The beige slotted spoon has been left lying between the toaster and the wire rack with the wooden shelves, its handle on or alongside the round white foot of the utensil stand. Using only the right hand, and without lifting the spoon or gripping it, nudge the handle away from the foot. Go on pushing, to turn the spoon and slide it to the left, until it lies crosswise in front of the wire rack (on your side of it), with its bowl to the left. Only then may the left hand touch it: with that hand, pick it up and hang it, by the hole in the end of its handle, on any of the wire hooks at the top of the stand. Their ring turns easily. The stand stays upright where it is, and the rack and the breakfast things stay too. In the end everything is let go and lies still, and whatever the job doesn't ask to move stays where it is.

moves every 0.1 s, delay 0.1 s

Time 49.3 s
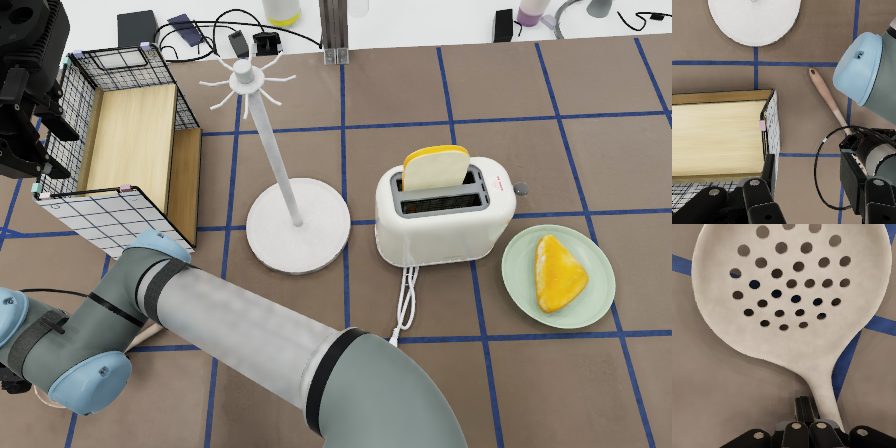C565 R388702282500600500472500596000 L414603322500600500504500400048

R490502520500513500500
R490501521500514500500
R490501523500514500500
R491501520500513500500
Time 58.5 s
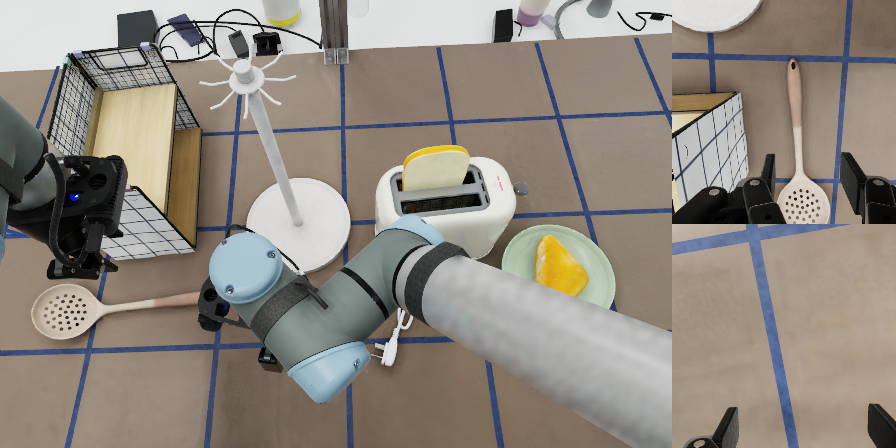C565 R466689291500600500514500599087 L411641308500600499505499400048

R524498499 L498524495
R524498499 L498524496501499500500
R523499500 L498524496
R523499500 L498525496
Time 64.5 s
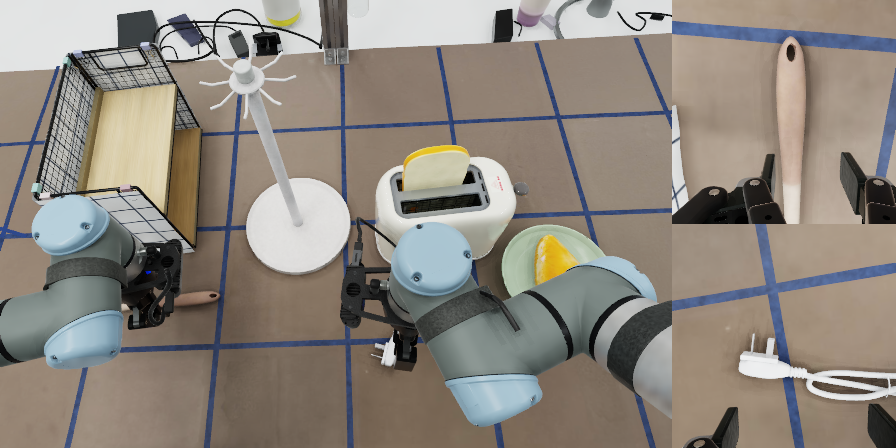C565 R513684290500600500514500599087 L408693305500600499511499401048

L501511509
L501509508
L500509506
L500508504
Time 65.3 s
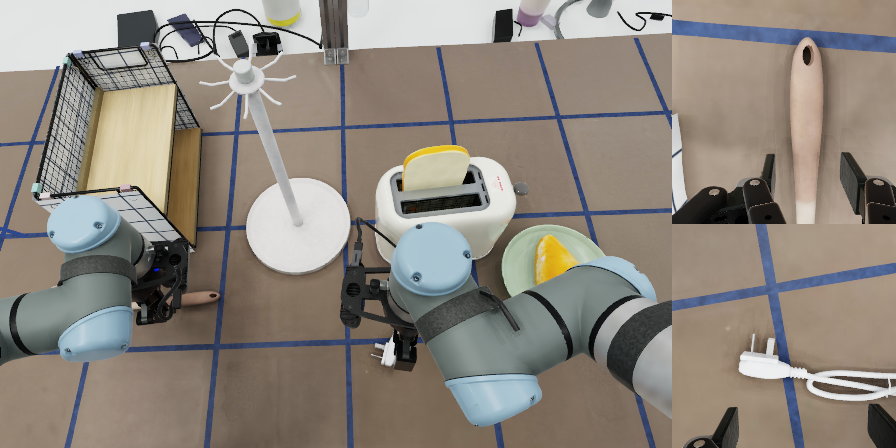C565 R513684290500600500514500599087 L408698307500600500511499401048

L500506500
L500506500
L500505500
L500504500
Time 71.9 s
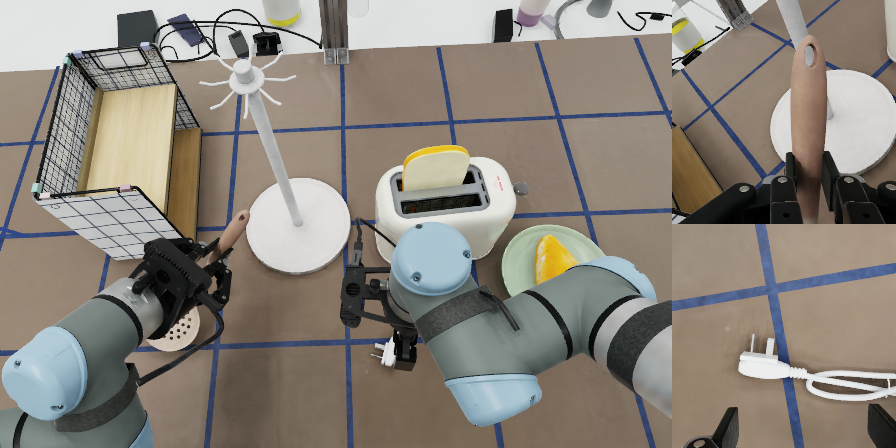C565 R513684290500600500514500599087 L444659318530561573575532443021

L514482504509491491490
L511484503508493493490
L511484503508493493490
L511483503508493493490
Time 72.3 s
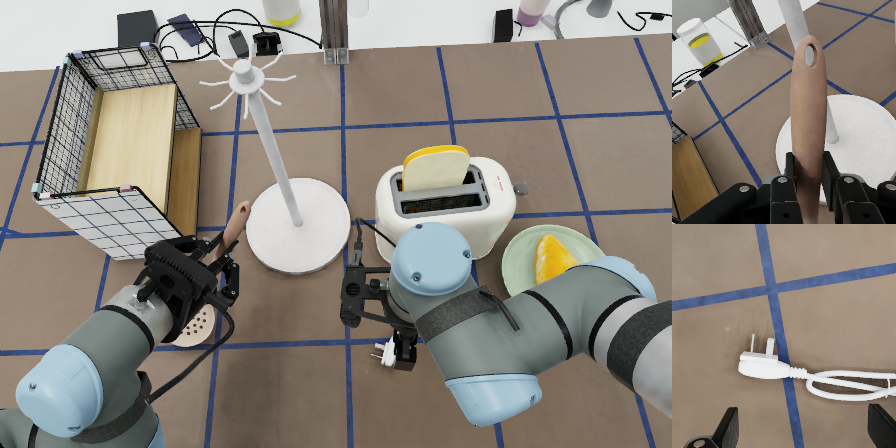C565 R513684290500600500514500599087 L447654319528553580582531451021

L512482503509492492490
L512480503510491491490
L510483503508493493490
L510482503508493492490
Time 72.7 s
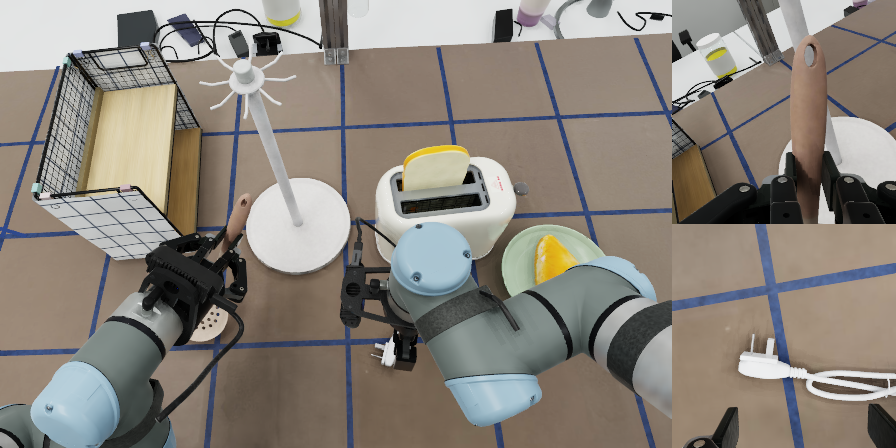C565 R513684290500600500514500599087 L449650319526546585586529458021

L509482503509493492490
L510480504509492492490
L510479504510491491490
L508482503508493493490
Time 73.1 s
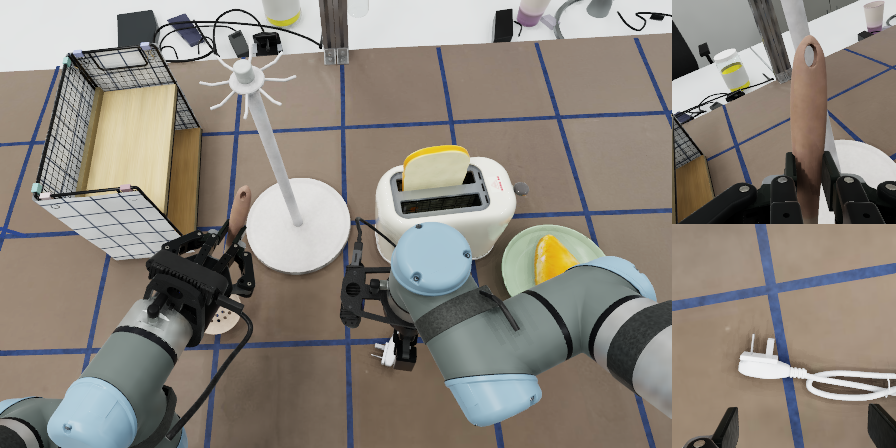C565 R513684290500600500514500599087 L452646320524538590590526465021

L508482503508493493490
L508481503508493493490
L508480503509492492490
L508478504510491491490
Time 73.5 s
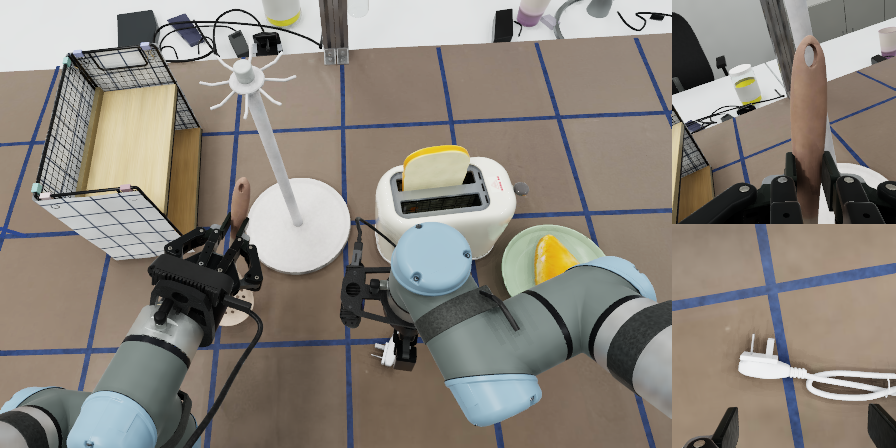C565 R513684290500600500514500599087 L454641321520530593593523473021

L507482503508493493490
L507481503508493493490
L507481503508493492490
L507479503509492492490
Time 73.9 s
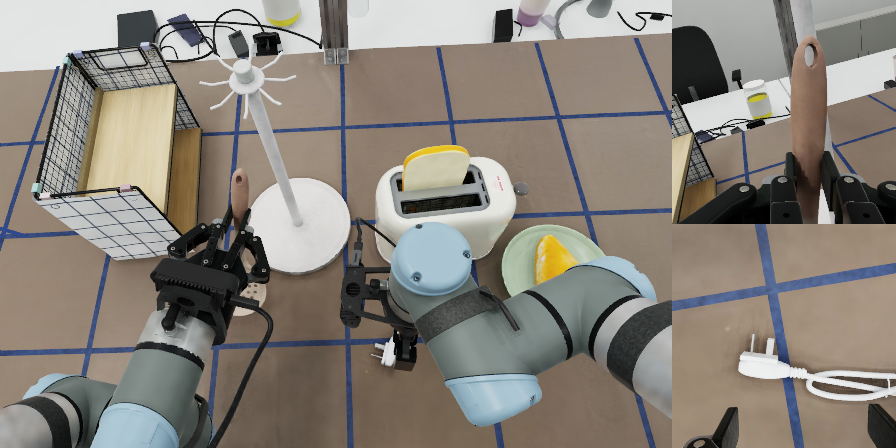C565 R513684290500600500514500599087 L455636322516522596596519480021

L507478503510491491490
L506482502508493493490
L506481502508493493490
L506481503508492492490
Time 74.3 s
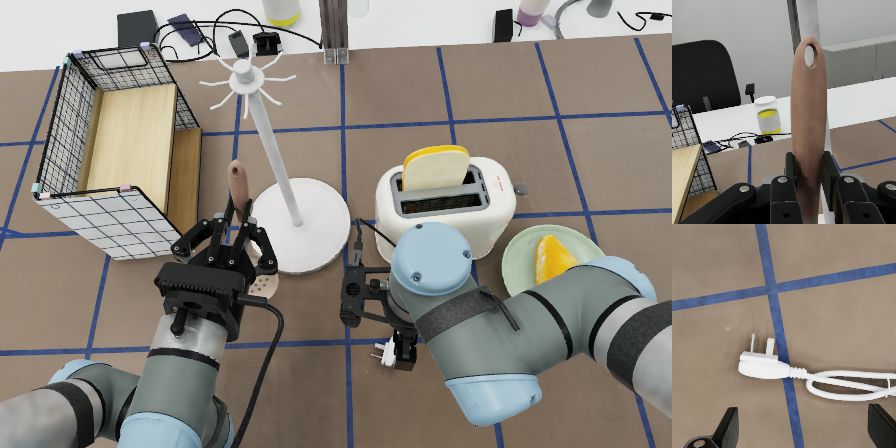C565 R513684290500600500514500599087 L457631323510514599598513488021

L507479503509492492490
L508478503510491491490
L506482502508493493490
L506482502508493493490
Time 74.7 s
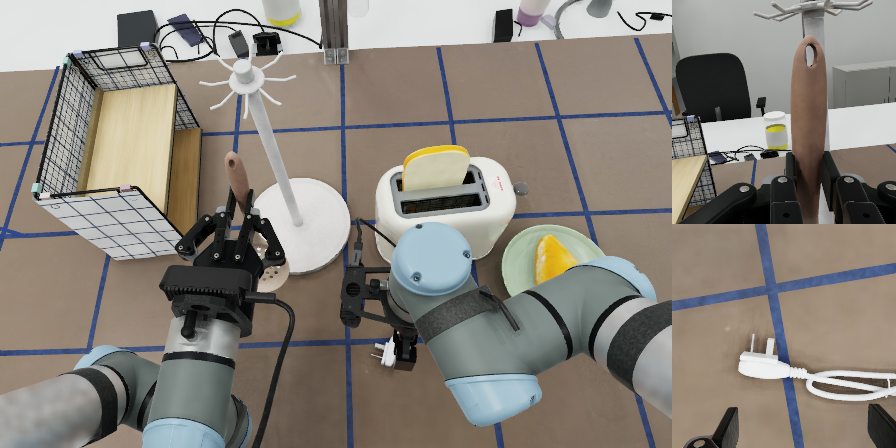C565 R513684290500600500514500599087 L459626323504505600600507496021

L506482502508493493490
L506484502508493493490
L505488502506495495490
L503493501504497497490
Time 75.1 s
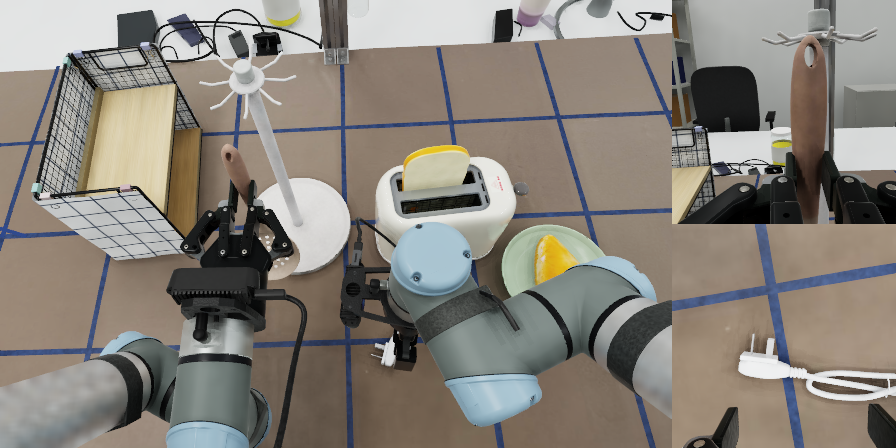C565 R513684290500600500514500599087 L460621324498498600600501502021

L502497501502498498490
L501499500
hold
hold
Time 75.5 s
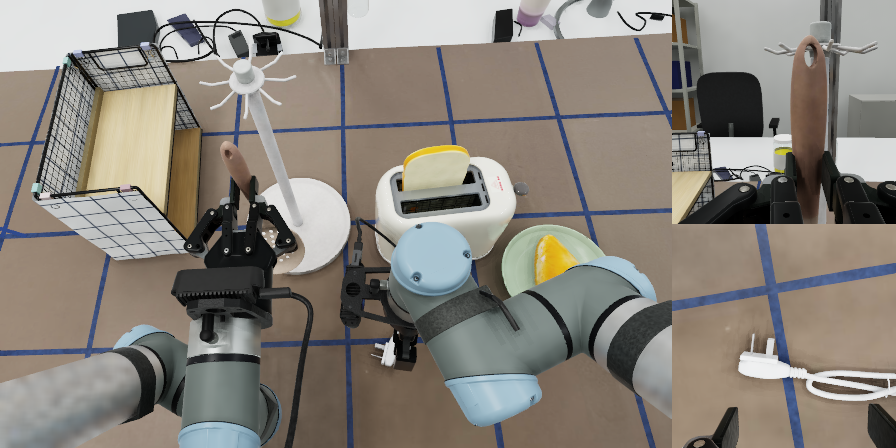C565 R513684290500600500514500599087 L461620324497497600600500503021

hold
hold
hold
hold
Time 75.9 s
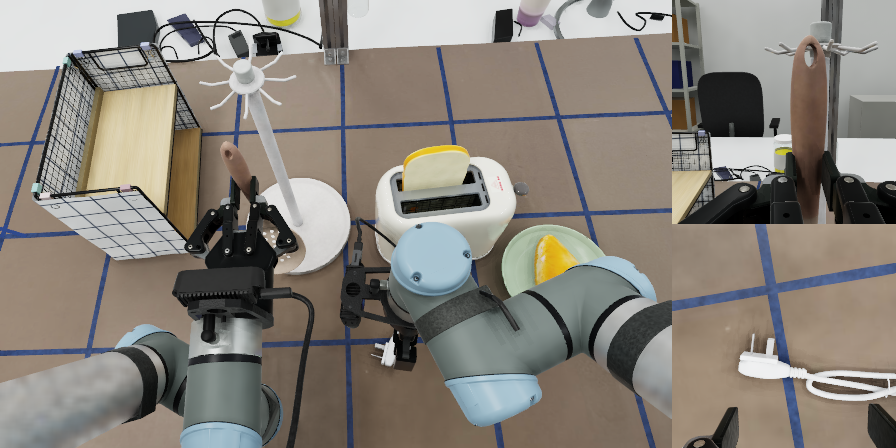C565 R513684290500600500514500599087 L461620324496496600600499504021

L504497503
L508494506
L512491509
L514489509
L512490511
L510491512
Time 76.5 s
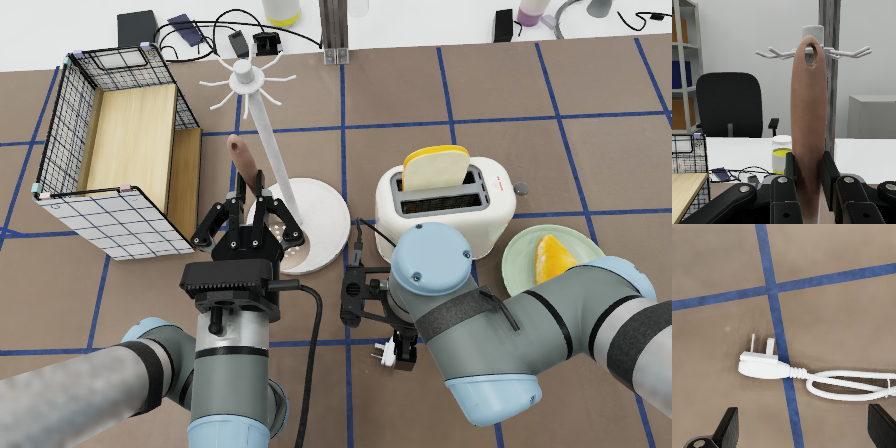C565 R513684290500600500514500599087 L464619326496497600600499504021

L507493513
L505496510
L503498510
L501500510
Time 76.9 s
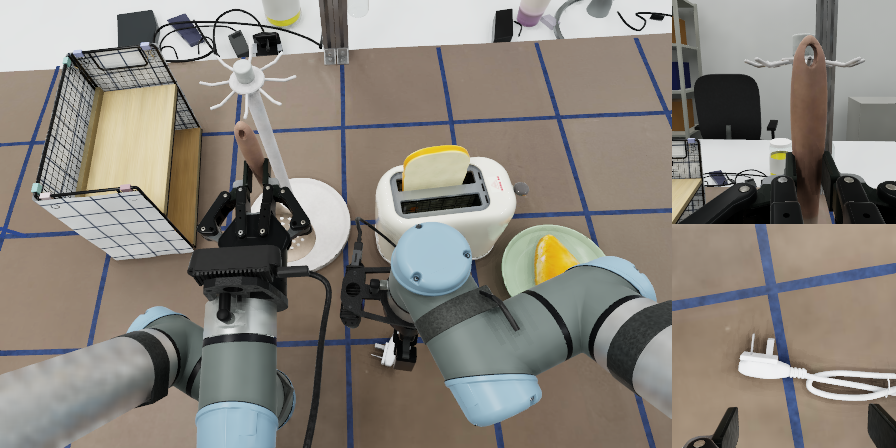C565 R513684290500600500514500599087 L465617329496496600600499504021

L500500511
L500500509
L500501509
L500501508
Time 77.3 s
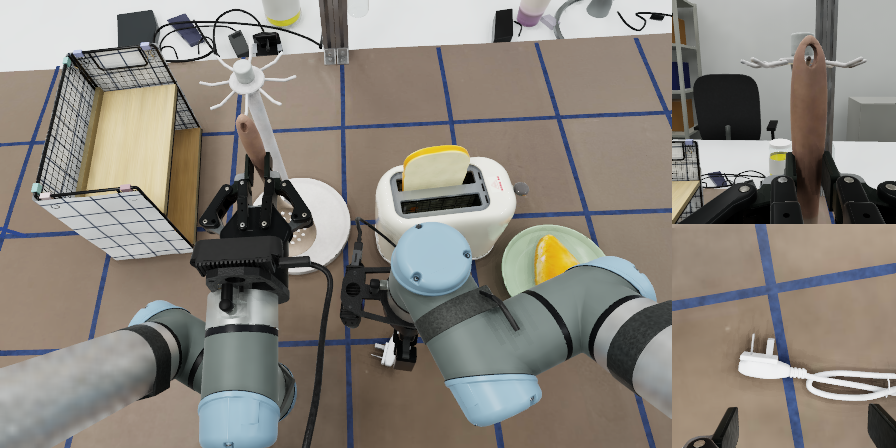C565 R513684290500600500514500599087 L465617331496496600600499504021

L500502508
L499502507
L499502507
L499502506
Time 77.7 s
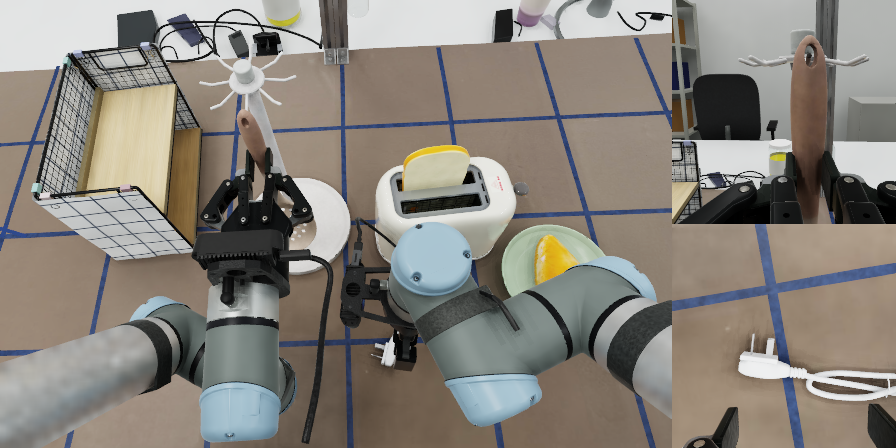C565 R513684290500600500514500599087 L465617333496496600600499504021

L500501506
L500501505
L500501505
L500501505
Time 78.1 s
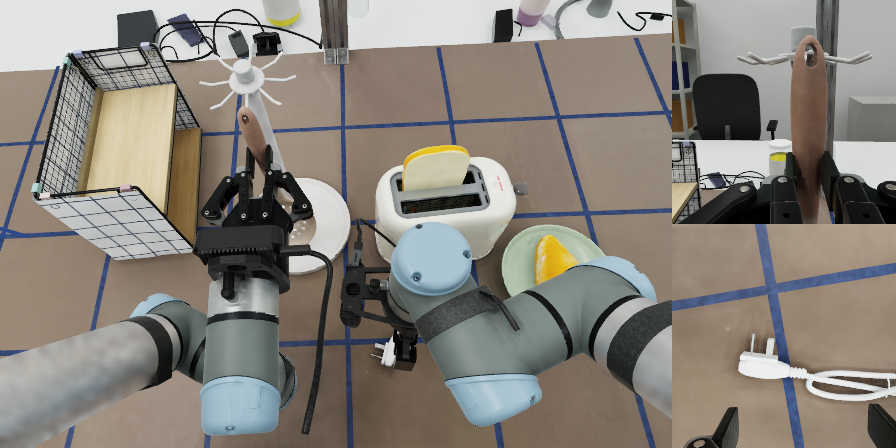C565 R513684290500600500514500599087 L465618334496496600600499504021

L500502505
L500502505
L500502504
L499501503
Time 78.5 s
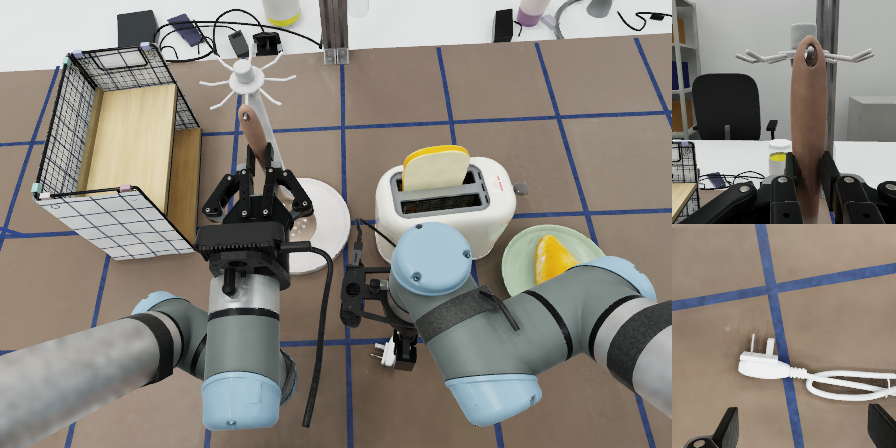C565 R513684290500600500514500599087 L465618335496497600600500504021

L499501503
L499502503
L500502503
L500503502
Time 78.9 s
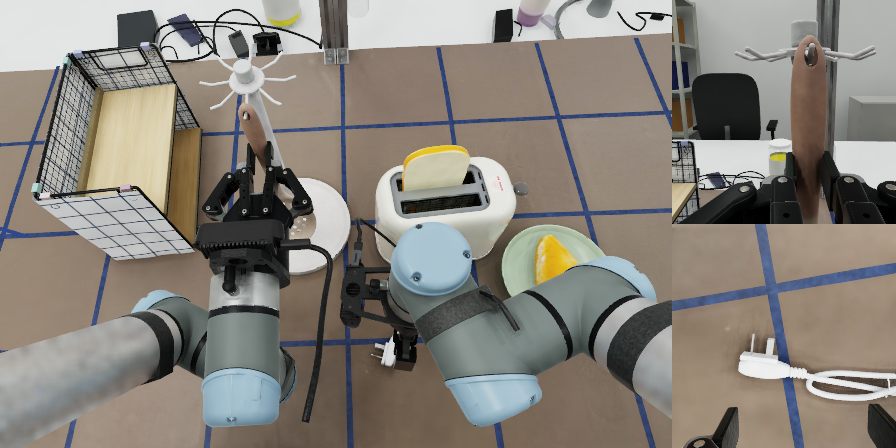C565 R513684290500600500514500599087 L465619336496497600600500504021

L500502502
L500502501
hold
hold
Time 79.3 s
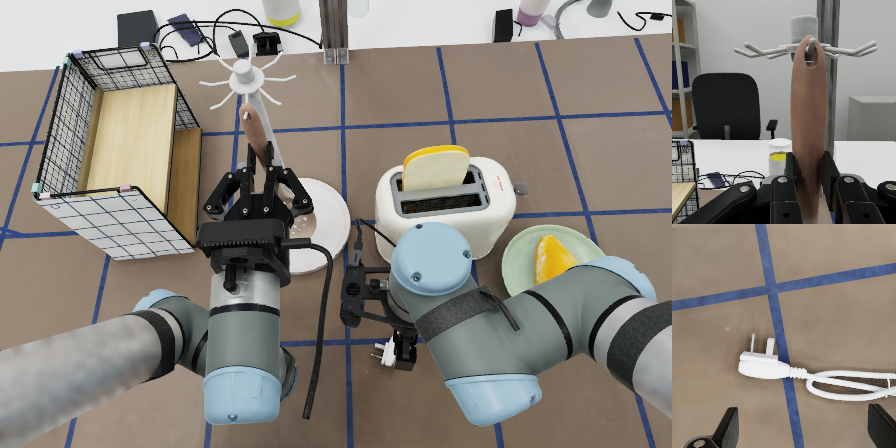C565 R513684290500600500514500599087 L465619336496497600600500504021

hold
hold
L500500500500500500540
L500500500500500500540
L500500500500500500540
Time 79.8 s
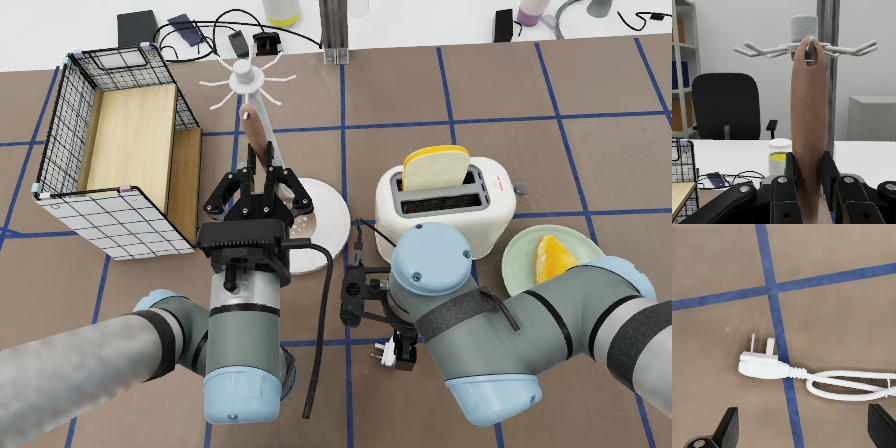C565 R513684290500600500514500599087 L465619336496496600600500504021

L500501500500500500540
L500500494500500500540
L500500489500500500540
L500500483500500500528
